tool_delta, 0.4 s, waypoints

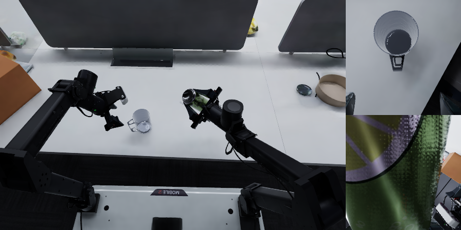R 52 592 469, -67 12 73, -57 55 -61, 58. L -236 661 440, 42 89 20, 45 0 -90, 88. Camera 833, -2 83 55, 100 3 0

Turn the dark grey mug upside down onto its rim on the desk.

R514490479496501466489 L515501516490479525500
